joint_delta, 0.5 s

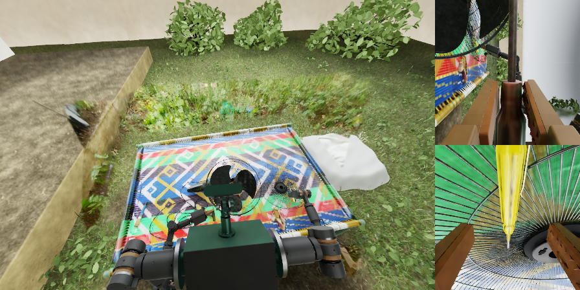R joints 161 -71 83 59 18 -63 6, 483 -650 65, 37 -6 -93, 16 99 0, 46. L joints -114 -103 105 -111 -71 63 -3, 338 67 271, 32 -95 0, -1 0 100, 15. Camera -115 33 1442, 68 -3 -73, -8 -100 -3

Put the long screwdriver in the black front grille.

R414539554785565314551501 L500500500500500500500485
